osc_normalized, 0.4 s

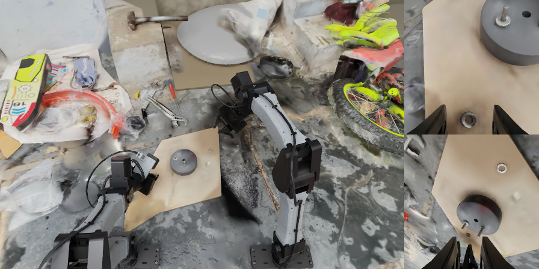R 402 -46 173, 8 49 -87, -64 -64 -43, 21. L 273 199 55, 63 -35 -69, -51 -86 -2, 39. Camera -133 35 907, 57 -2 -82, 0 -100 3

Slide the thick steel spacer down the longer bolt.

[0.000, 0.000, 0.000, 0.000, 0.000, 0.000, 0.56, -0.004, 0.007, -0.007, 0.000, 0.000, 0.000, 0.18]
